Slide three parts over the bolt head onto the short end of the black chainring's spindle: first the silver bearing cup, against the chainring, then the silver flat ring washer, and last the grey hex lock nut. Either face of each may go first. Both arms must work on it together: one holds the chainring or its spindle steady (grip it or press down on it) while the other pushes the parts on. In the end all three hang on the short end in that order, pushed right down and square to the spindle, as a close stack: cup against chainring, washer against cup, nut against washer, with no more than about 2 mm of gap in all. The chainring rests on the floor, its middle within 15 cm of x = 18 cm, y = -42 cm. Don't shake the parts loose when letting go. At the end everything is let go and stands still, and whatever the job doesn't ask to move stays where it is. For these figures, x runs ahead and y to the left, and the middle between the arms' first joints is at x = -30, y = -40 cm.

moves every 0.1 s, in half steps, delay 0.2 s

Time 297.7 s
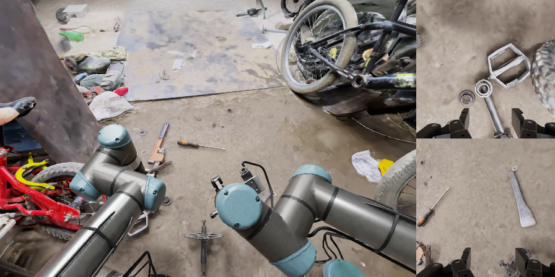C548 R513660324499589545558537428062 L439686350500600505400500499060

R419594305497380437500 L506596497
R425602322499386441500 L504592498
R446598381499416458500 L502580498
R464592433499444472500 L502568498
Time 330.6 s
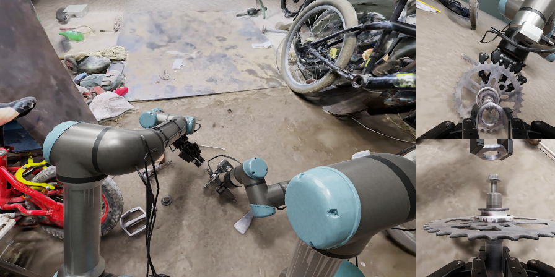C548 R514722375466590529565501576023 L494705392568545442461455420036

L507500495
L502496498
L500496500
L500496500
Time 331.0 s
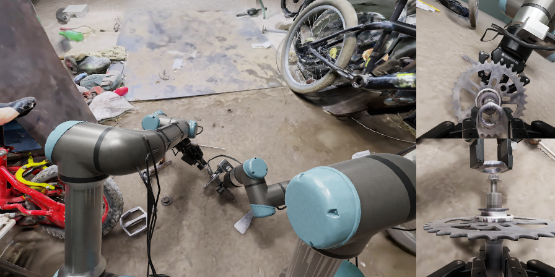C548 R514722375466590529565501576023 L496707390568544442461455420036

hold
hold
hold
hold
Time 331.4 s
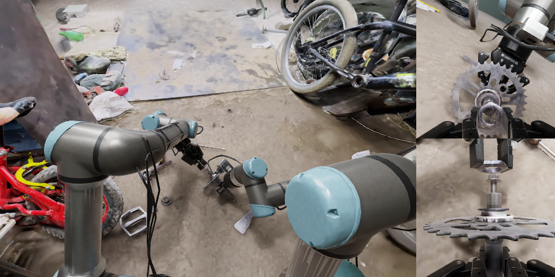C548 R514722375466590529565501576023 L496707390568544442461455420036

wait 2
L504502500
L506502499
L511504495
L515506494
L515508490
L516510488
L518512486
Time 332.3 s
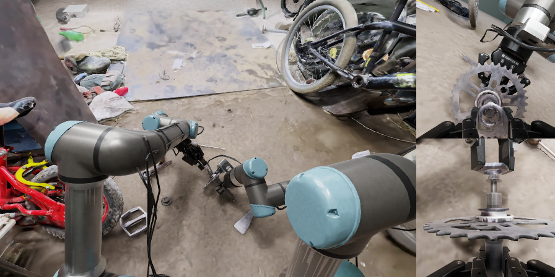C548 R514722375466590529565501576023 L497707390568544442461455420036

L520512482
L524514481
L527516477
L527518477
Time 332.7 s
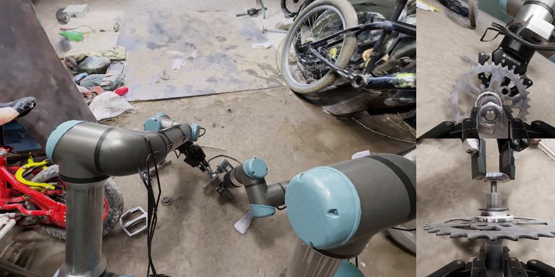C548 R514722375466590529565501576023 L499708388568544442461455420036

L527518477
L524516481
L520512484
L516508488
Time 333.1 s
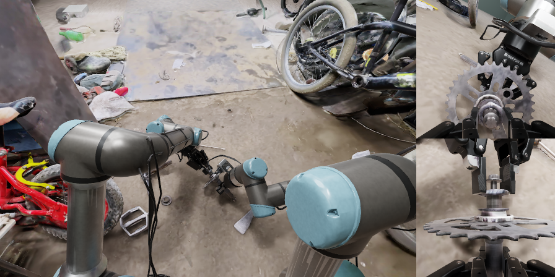C548 R514722375466590529565501576023 L502710385568544442461455420036

L511506491
L507504495
L504502497
hold
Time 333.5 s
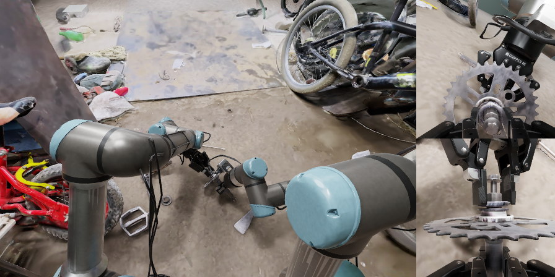C548 R514722375466590529565501576023 L504711384568544442461455420036

hold
hold
L500500498500500500518
L500500498500500500518
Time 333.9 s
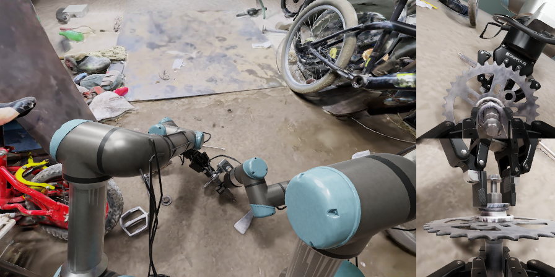C548 R514722375466590529565501576023 L505711384568544442461455419036

L489494509500500500518
L478486517500500500518
L455472537500500500514
L435460557
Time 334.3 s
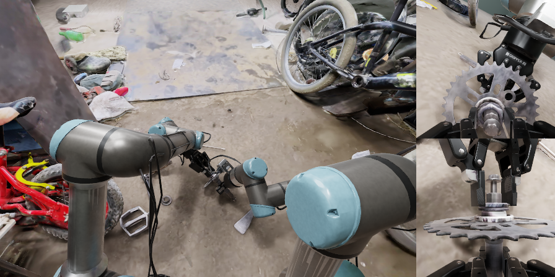C548 R514722375466590529565501576023 L505711384568544442461455420047

L419444569
L411432574
L417430569
L426432560
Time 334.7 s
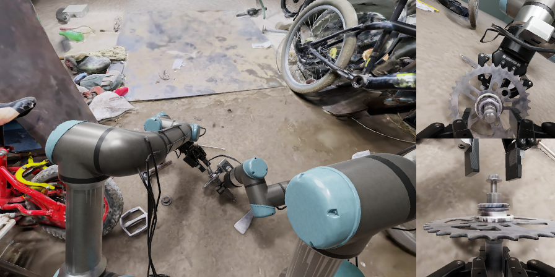C548 R514722375466590529565501576023 L498706389569545442461455419054

L447450542
L465468526
L480484514
L489494507
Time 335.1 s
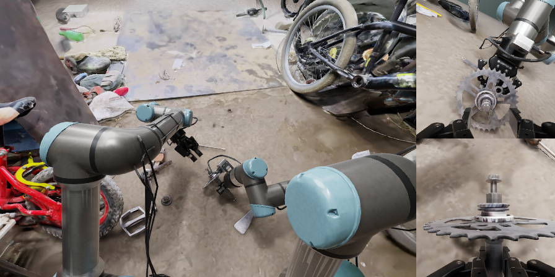C548 R514722375466590529565501576023 L490698397569545442461455419054

L494498503
L496502502
L498502502
hold
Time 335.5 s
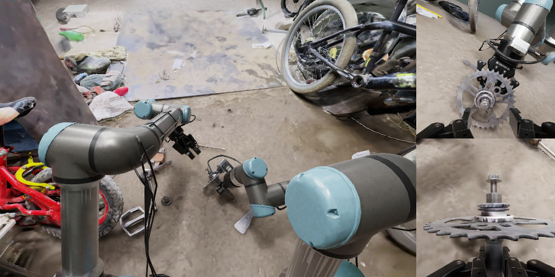C548 R514722375466590529565501576023 L488696398569545442461455419054

hold
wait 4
R500500500500500500534
R500500500500500500534
R504490497500500500534
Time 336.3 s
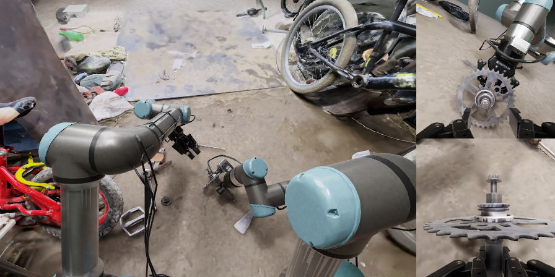C548 R514722375466590529565501576023 L488697398569544442461455419054

R509478493500500500534
R522442483500500500527
R534412472500500500511
R547380463
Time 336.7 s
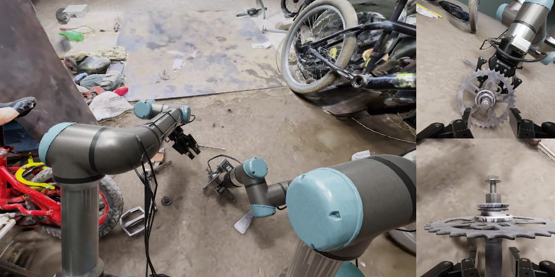C548 R514721375466590528565501576051 L488697398569545442461455419054

R554358454
R552366456
R547380459
R534416470
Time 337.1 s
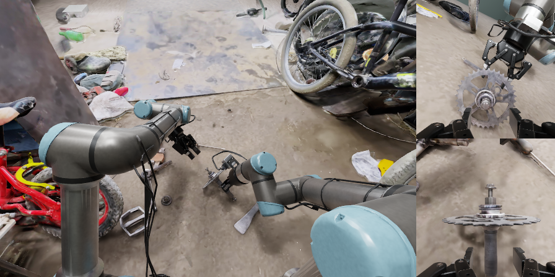C548 R519708371466590528565501576056 L488697398569544442461455419054

R520446482
R511468491
R504484497
R502492498
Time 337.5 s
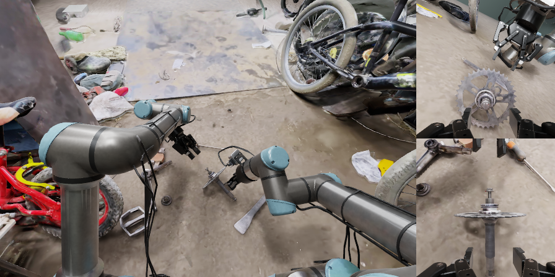C548 R523697367466590528565501576056 L488697398569544442461455419054

R502494500
hold
hold
hold
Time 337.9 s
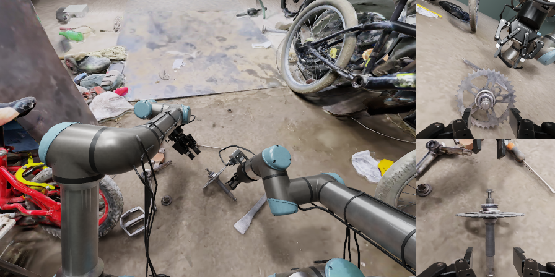C548 R524696366466590528565501576056 L488697398569544442461455419054

hold
hold
hold
hold
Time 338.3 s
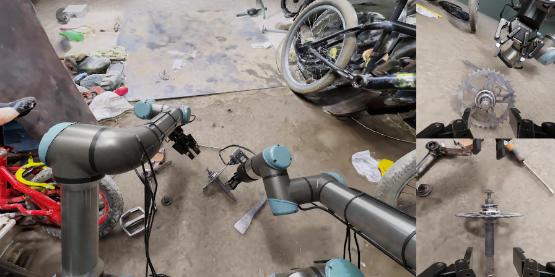C548 R524695367466590529565501576056 L488697398569544442461455419054

hold
hold
hold
hold
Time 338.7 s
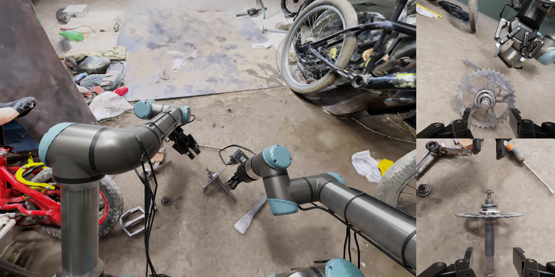C548 R524695367466590529565501576056 L488697398569544442461455419054

hold
hold
hold
hold
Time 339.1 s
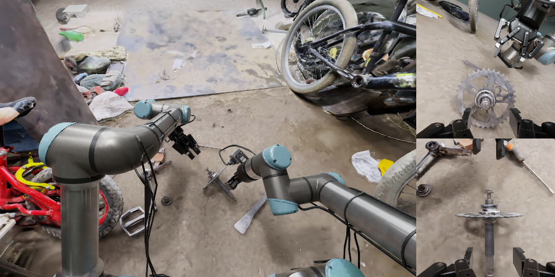C548 R524695367466590529565501576056 L488697398569544442461455419054

hold
hold
hold
hold
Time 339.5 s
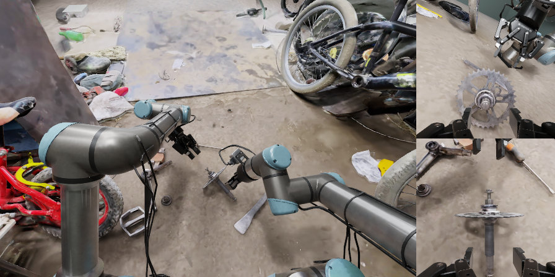C548 R524695367466590529565501576056 L488697398569544442461455419054

done
